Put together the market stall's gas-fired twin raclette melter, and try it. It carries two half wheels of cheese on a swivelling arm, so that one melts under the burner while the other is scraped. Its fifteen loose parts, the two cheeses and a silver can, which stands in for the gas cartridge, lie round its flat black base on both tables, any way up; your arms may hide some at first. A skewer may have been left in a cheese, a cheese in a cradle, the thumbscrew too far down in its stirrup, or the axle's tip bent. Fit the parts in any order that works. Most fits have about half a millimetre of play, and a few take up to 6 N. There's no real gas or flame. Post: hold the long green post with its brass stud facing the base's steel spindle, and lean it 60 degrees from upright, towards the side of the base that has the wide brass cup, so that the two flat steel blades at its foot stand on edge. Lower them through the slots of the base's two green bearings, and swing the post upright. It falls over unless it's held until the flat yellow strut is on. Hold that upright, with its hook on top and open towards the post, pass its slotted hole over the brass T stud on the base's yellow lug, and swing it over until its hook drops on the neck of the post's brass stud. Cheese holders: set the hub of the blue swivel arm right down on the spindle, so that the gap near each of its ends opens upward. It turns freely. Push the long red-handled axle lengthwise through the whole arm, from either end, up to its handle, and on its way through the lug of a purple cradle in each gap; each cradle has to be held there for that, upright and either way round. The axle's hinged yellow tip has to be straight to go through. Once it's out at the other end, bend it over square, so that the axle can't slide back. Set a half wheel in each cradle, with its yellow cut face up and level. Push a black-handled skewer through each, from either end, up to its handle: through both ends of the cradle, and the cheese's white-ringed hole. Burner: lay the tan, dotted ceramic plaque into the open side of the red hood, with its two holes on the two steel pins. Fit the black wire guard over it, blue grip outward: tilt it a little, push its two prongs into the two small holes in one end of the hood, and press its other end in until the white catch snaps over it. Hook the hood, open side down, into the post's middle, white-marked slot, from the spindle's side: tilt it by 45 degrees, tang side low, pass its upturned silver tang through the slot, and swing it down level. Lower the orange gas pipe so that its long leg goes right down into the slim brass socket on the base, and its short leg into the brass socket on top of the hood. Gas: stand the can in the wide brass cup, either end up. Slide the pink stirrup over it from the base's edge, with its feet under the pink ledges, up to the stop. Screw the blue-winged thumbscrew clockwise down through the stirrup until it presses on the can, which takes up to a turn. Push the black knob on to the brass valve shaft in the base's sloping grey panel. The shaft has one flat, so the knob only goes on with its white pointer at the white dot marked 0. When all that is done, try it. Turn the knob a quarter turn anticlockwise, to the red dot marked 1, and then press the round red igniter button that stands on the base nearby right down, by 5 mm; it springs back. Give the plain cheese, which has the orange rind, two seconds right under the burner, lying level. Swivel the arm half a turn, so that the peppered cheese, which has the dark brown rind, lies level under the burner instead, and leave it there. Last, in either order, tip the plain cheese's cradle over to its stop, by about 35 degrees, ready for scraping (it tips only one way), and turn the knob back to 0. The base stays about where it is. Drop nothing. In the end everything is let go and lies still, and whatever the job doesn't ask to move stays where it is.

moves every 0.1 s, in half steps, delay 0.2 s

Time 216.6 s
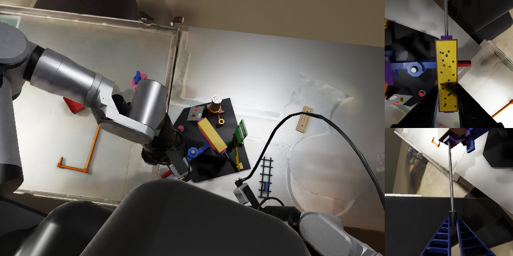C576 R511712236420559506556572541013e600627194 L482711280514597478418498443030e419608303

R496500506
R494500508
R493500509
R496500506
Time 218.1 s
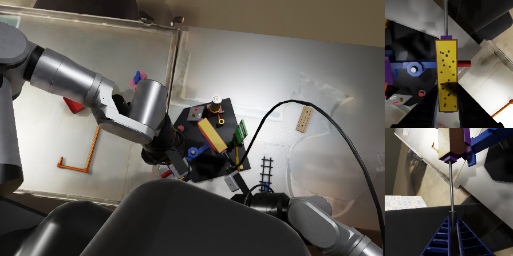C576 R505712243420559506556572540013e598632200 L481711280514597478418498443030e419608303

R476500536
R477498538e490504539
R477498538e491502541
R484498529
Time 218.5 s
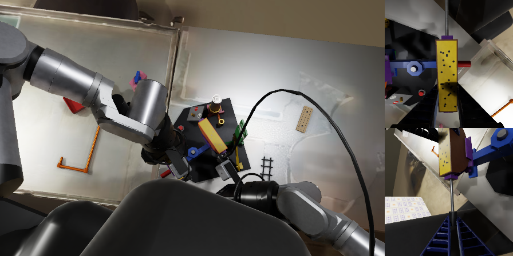C576 R499712251420560505556572540013e595635208 L481711280513597478418498443030e419608303

R489500518
R493500511
R498500505
hold
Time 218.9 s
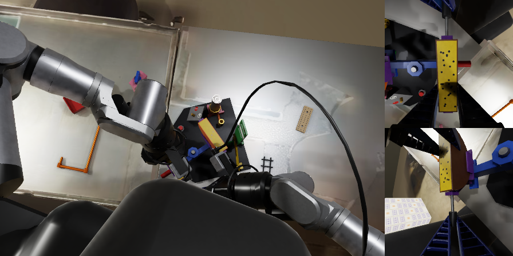C576 R496712256420560505556572540013e593636213 L481711280514597478418498442030e419608303

hold
R499500504
R499500504
R496500508
R495500510
R495500510
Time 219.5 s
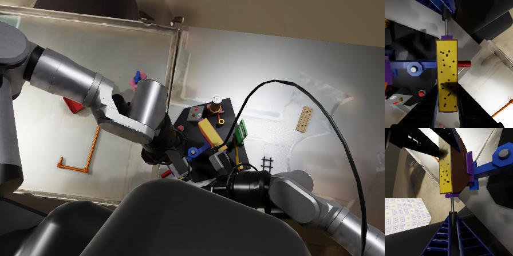C576 R496712256420560505556572541013e593636214 L481711280514597478418498443030e419608303

R495500510
R495500510
R495500510
R495500510
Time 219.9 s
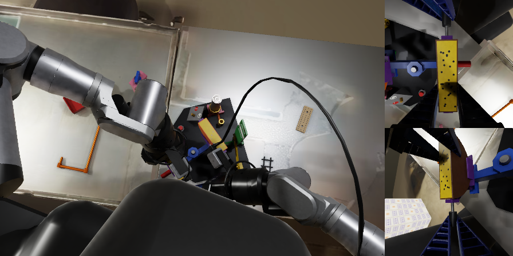C576 R495712258420559505556572541013e592637215 L481711280514597478418498443030e419608303

R493500511
R496500508
R499500504
R498500505
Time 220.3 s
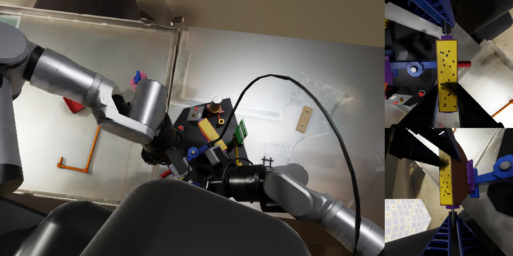C576 R493712260420559505556572541013e591638217 L481711280514597478418498443030e419608303

R498500505
R498500505
hold
hold
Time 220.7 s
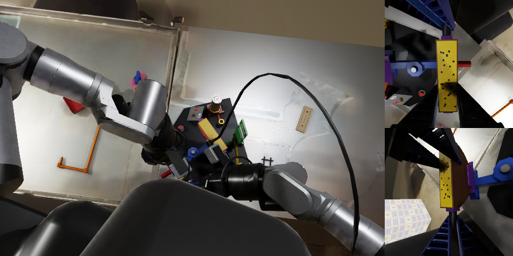C576 R493712261420559505556572541013e591638218 L481711280514597478418498443030e419608303

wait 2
R501500502500502500514
R501500502500502500509
R500500500500500500506
hold
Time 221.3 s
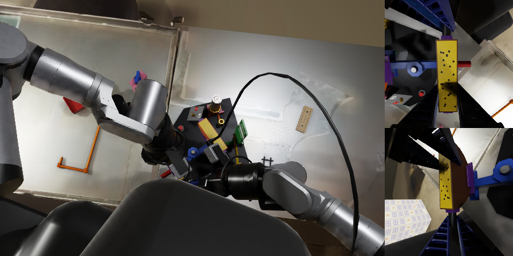C576 R493712261420560506556572540019e590638218 L481711280514597478418498443030e419608303

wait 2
R510492499
R520484497
R534474499
R540466499
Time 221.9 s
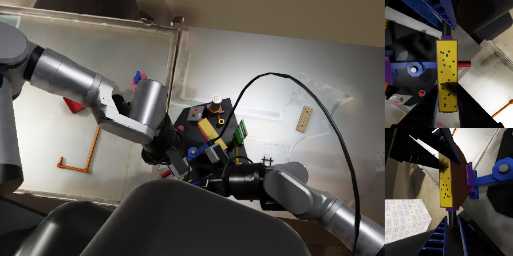C576 R494711261420560505556572540022e591637217 L482711280514597478418498443030e419608303

R532474500
R521482499
R508490497 L498500505500510500490
R503496501 L494500513500522500490
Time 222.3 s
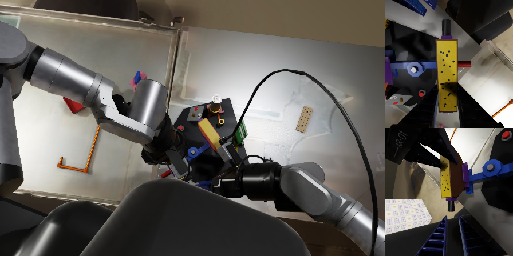C576 R501706261420560506557572540022e595633215 L482711280514597478418498443030e419608303

L491502524501532502490
L491504530501542502490
L494504525501530502490
L495502516501516502490
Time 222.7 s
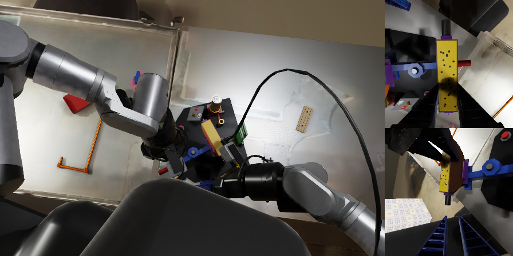C576 R502705260420560506556572540022e596632214 L481711283510596476408499461030e421607304

L497502510501508502490
L496502506
L498502505
L498502505
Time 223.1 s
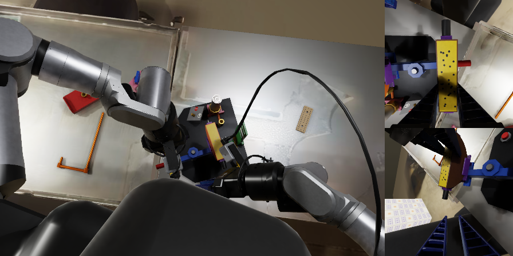C576 R502705261420560506556572540022e596632214 L481711285506597475404499472030e423606304

L498502505
L498502505
L498502505
L497502503
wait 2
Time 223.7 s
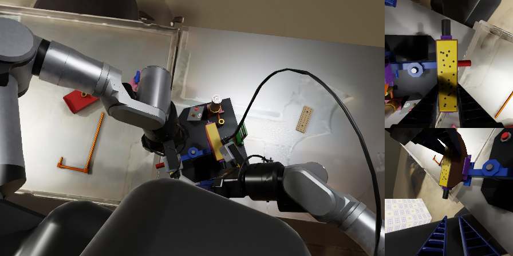C576 R502705261420560506556572540022e596632214 L480711285506597475404498472030e423607304

L498500501500500500521
L498500501500500500521
L498500501500500500517
hold
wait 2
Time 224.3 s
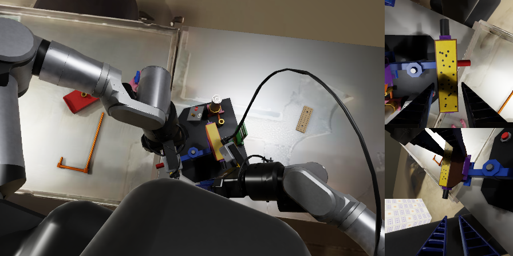C576 R502705261420560506556572540022e596632214 L480711285506597475404498472050e423606304

hold
L499488504
L500476506
L501454510
L502438512
L503456533503512497500
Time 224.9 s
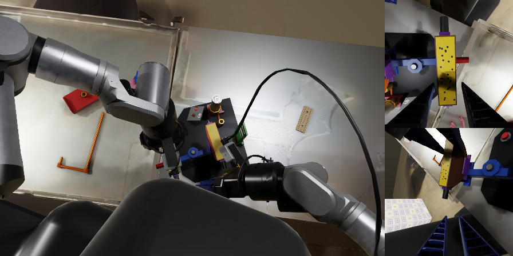C576 R502705261420560506556572540022e596632214 L479708287505597475404498471050e422604304

L504480547504522494500
L500496578506532494500
L500500599509542490500
L499504606511546490500
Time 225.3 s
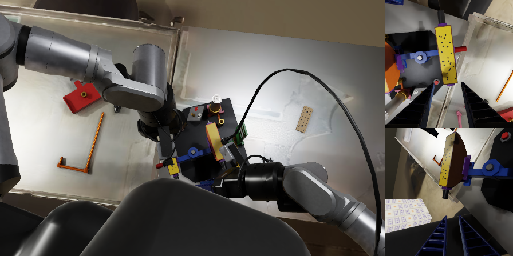C576 R502705261420560506556572540022e596632214 L479701295504597475401501485050e420600304

L493506604509550490500
L489506597507552491500
L488504593510552492500
L484504584510552492500
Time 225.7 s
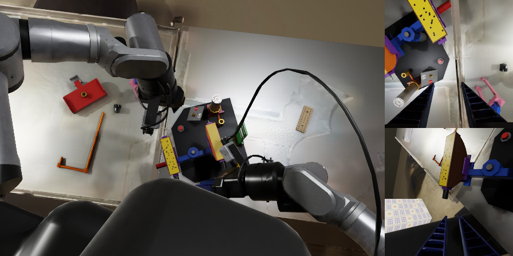C576 R502705261420560506556572540022e596632214 L477702316503598481403508525050e421602304

L482504576508552493500
L476506565507552496500
L476506559509552495500
L471506550507554496500
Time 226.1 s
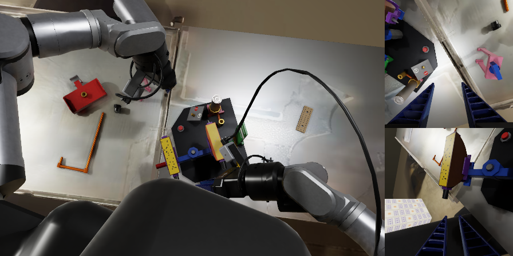C576 R502705261420560506556572540022e596632214 L473703333501599487423509564050e424605305

L467506545508554497500
L466506535508554497500
L463506528508554497500
L457504521508554499500
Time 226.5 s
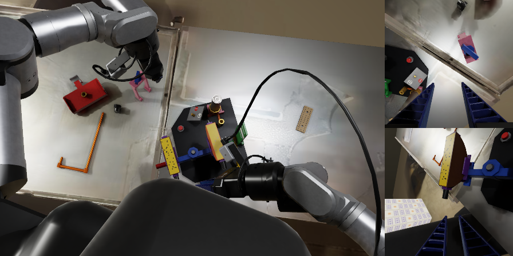C576 R502705261420560506556572540022e596632214 L467704343499600492458507590050e423607304

L454504514506554500500
L463504502504548499500
L469504496504540501500
L481502494503526501500
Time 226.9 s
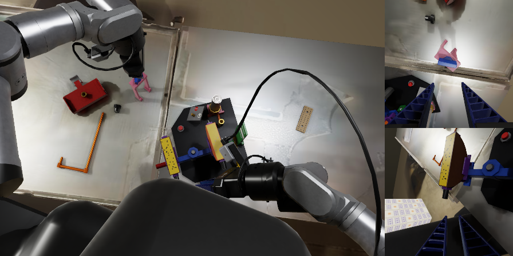C576 R502705261420560506556572540022e596632214 L457705347497600498498502600050e419607303

L491504493500516500500
L497502497501508497500
hold
L503500497
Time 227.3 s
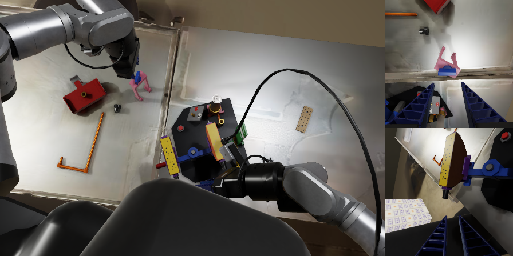C576 R502705261420560506556572540022e596632214 L453706347497600500515500599050e415606302

L505500496
L506500498
L504500499
L504500499
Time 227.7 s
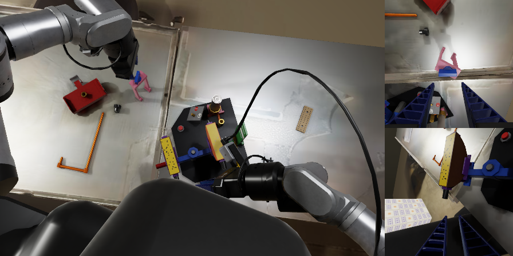C576 R502705261420560506556572540022e596632214 L452706347497600500516500599050e414606302

L506500498
L506500498
L504500499
L504500499
L506500498
L506500498
L506500498
L506500498
L506500498
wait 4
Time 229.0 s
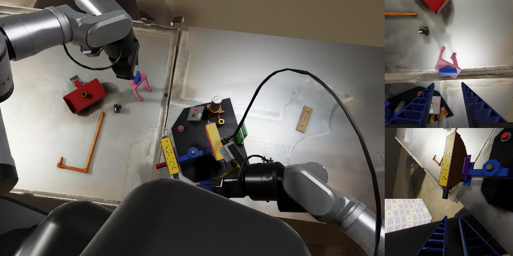C576 R502705261420560506556572540022e596632214 L453706347497600500516500599050e414606302

L502500499501500502500
L504500499501500504500
L504500499
hold
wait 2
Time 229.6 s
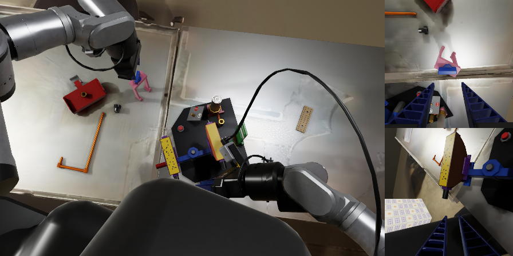C576 R502705261420560506556572540022e596632214 L454706347496600501516499599050e415606302

L497510499
L498520501
L494530502
L492534503
L492534503
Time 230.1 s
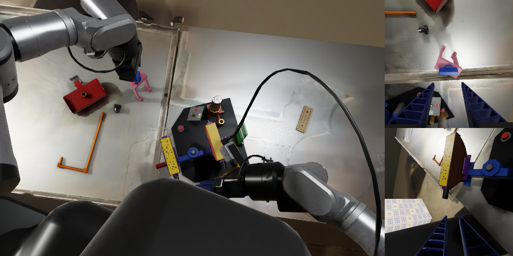C576 R502705261420560506556572540022e596632214 L454709346496600501516500599050e416607302

L493534504
L493528504
L494520502
L495510504
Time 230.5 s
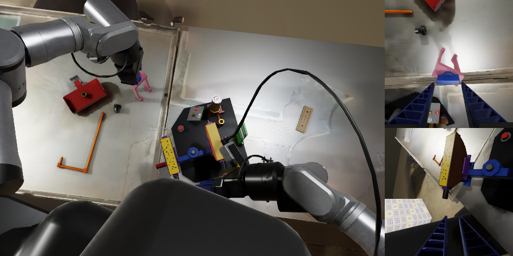C576 R502705261420560506556572540022e596632214 L454715346496600501516500599050e418611302

L495504504
L495502504
L496502501
L496502501
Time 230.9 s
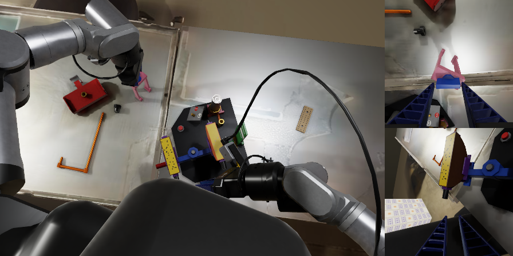C576 R502705261420560506556572540022e596632214 L453717346496600501516500599050e418612302

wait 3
L499500503500500500460
L499500503500500500460
L498500501500500500461
L500500500500500500460
L500500500500500500460
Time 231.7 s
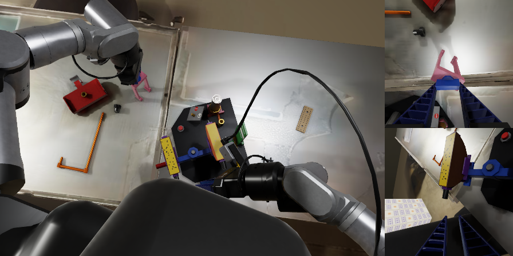C576 R502705261420560506556572540022e596632214 L453717347496600501516500599040e418613302

hold
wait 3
L500498500502458499490
L500500500504414499490
L501500497504406499490
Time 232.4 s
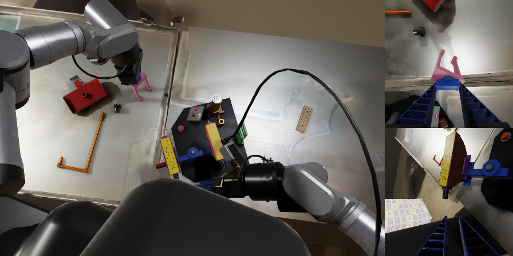C576 R502705261420560506556572540022e596632214 L453717347496600501508499600040e418612302

L502500495504406499490
L504502494504408499490
L504502494504408499490
L503502497504406499490
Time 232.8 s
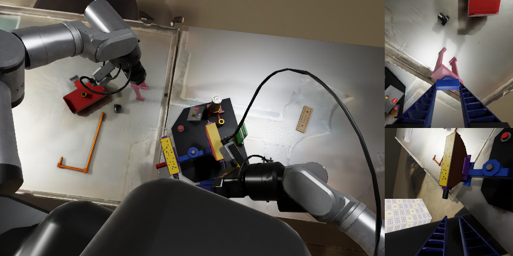C576 R502705261420560506556572540022e596632214 L452717347496600502439496579040e417611302

L502502495503406497490
L504502494503408497490
L502500495502408499490
L502500495502406499490
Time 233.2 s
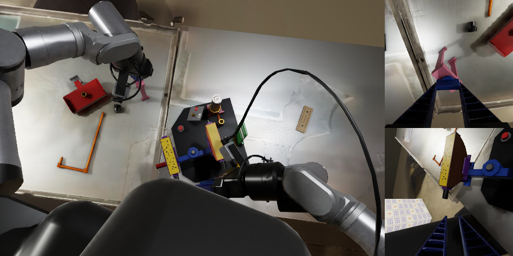C576 R502705261420560506556572540022e596632214 L452717347497600502401496516040e417611302

L501502497504404499490
L499502498504406499490
L499502498504406499490e508514499
L499502498502404499490e508516499
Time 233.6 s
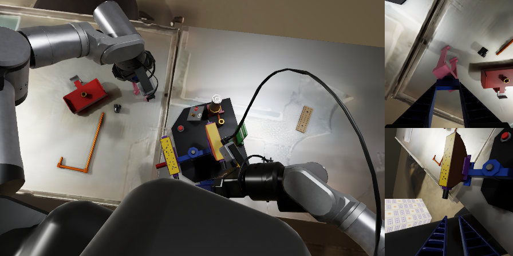C576 R502705261420560506556572540022e596632214 L453717346497600502417498445040e419611303

L499502498502404499490
L498500501504402499490
L499502498504404499490
L501502497502404499490
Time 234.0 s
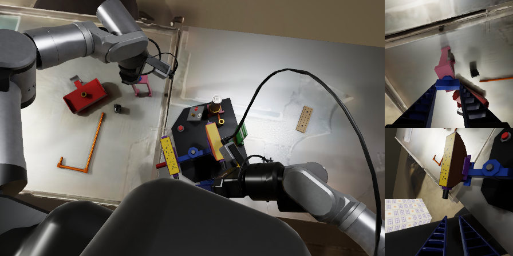C576 R502705261420560506556572540022e596632214 L453717346496600502476501403040e421613303

L501500497502404499490
L499500498504404499490
L499500498504404499490
L499502498503404497490
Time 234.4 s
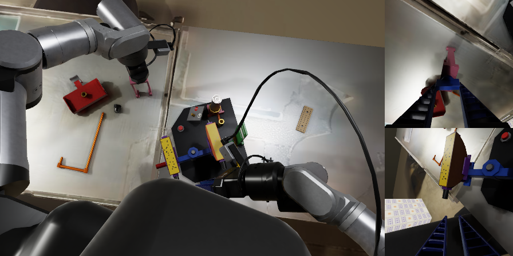C576 R502705261420560506556572540022e596632214 L453717346496600502549504413040e423614303

L499502498503404497490
L499502496502404499490
L497502497502404499490
L499502496502446499490
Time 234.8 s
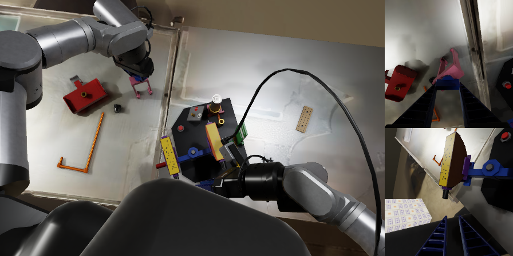C576 R502705261420560506556572540022e596632214 L454717347496600502595505470040e423614303

L499504496500490500490
L501504496
L499504496
L500500500
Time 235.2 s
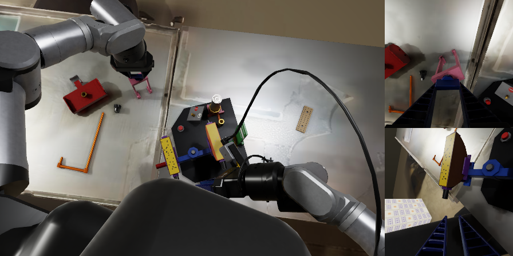C576 R502705261420560506556572540022e596632214 L453716347496600502600504503040e422614303

hold
hold
hold
hold
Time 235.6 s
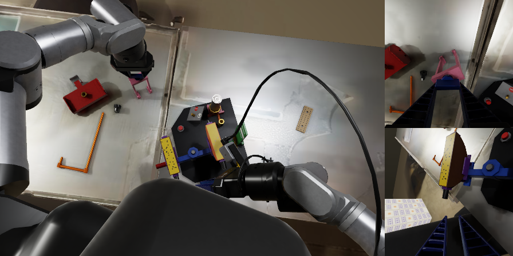C576 R502705261420560506556572540022e596632214 L453716347495600502600504502040e423614303

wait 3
L501500497500500500517
L501498497500500500517
L501498497498546501514
L502498499496590501500
L504498499496600501500
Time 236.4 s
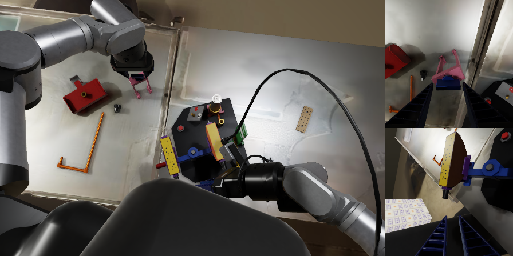C576 R502705261420560506556572540022e596632214 L453716347495600502600505503054e423614303

L505498496494600502500
L505496496494600502500
L506496498496602501500
L504496499496602501500
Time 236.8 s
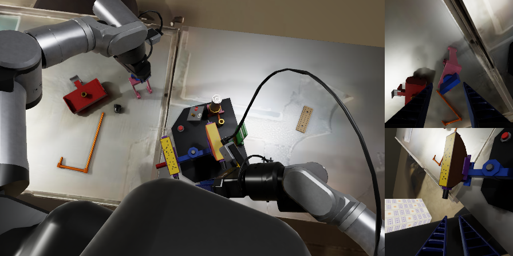C576 R502705261420560506556572540022e596632214 L453716347496600502569505428055e423614303

L504496499497600503500
L506498498497600503500
L505498496496602501500
L502498499494600502500
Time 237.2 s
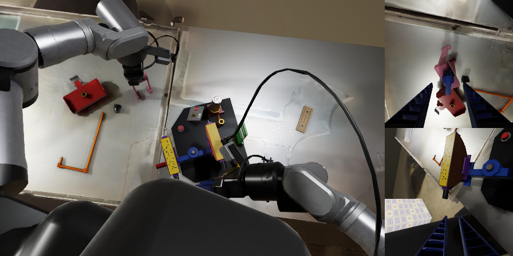C576 R502705261420560506556572540022e596632214 L453716347496600503497503400055e422613303

L501500497494600502500
L503500497496600501500
L501500496496602501500
L502500495494602502500
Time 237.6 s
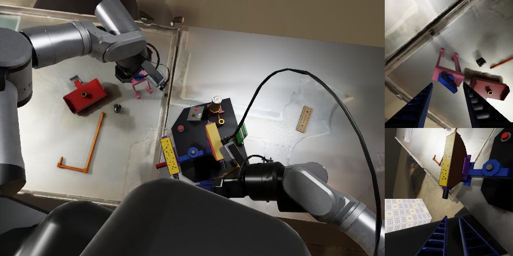C576 R502705261420560506556572540022e596632214 L453716347496600503428499431055e419612303

L502500495494598502500
L503500497494598502500
L501500497496600501500
L502500499496600501500
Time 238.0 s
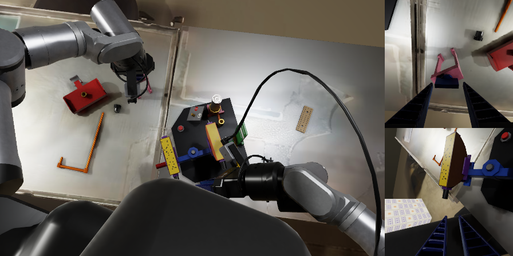C576 R502705261420560506556572540022e596632214 L453716347496600502400496503055e417611302

L503500497494600502500
L504498499496598501500
L501498502496598501500
L501498502494598502500
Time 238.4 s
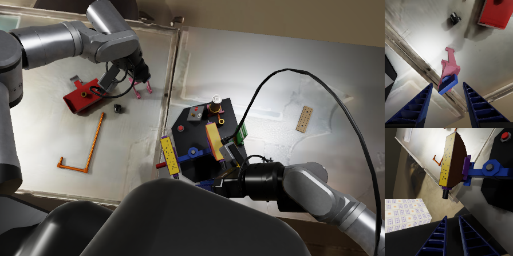C576 R502705261420560506556572540022e596632214 L453716347496600502432495574055e416611302

L501500502494596502500
L502500499498552501500e501512497
L500498500500508500500
L503498497
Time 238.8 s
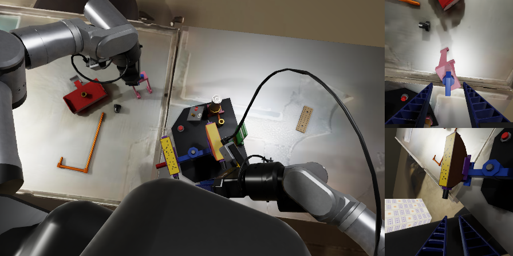C576 R502705261420560506556572540022e596632214 L453716347496600502494498600055e417612302

L504498499
L503500497
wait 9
L503498501497502499464
L503498503494504496464
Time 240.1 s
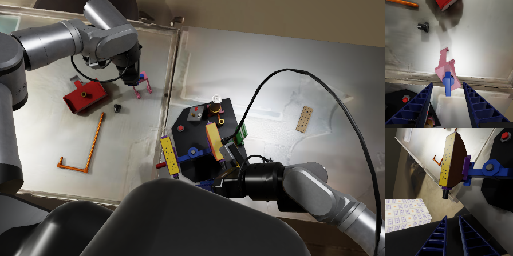C576 R502705261420560506556572540022e596632214 L453716347496600502498498600055e417613302

L498500507497502499478
L492502507501498502495
L495500504
L493500504
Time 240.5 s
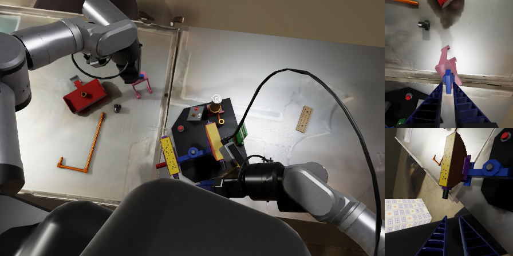C576 R502705261420560506556572540022e596632214 L454715347498600499500501600021e417614302

L495500504
L495500504
L495500504
L495500504
L495500504
L495500504
L497500503
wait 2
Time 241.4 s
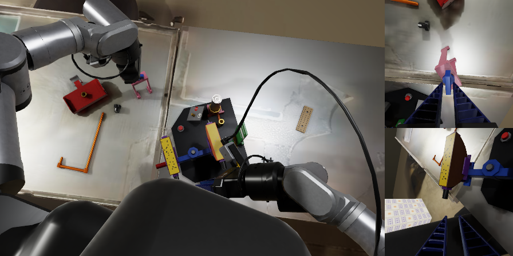C576 R502705261420560506556572540022e596632214 L454716347497600500499500600020e418614302

L499500503500500500480
L499500503500500500480
L500500500500502500492
L500500500500502500492
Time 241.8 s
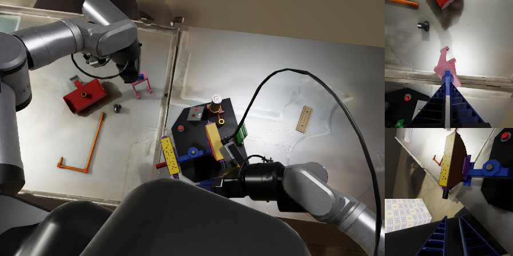C576 R502705261420560506556572540022e596632214 L453716348497600500499500600009e418614302

L500500500500500500492
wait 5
L502504499
L500506500
L499506498
L499506498500468500492
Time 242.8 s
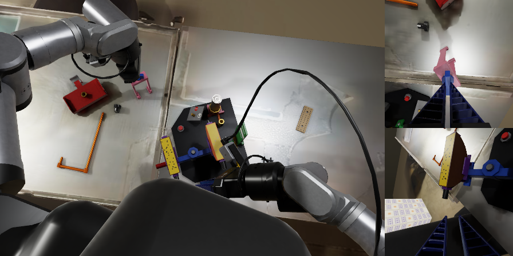C576 R502705261420560506556572540022e596632214 L453716348497600500499500600009e418614302

L501504496502436499492
L501504496502430499492
L498504494500432500492
L494504496503430501492
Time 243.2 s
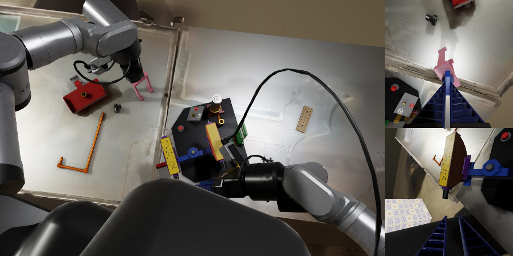C576 R502705261420560506556572540022e596632214 L454715348497600500473499596009e417613302

L492504496503430501492
L494504496500432500492
L500504494500432500492
L500504494501430502492
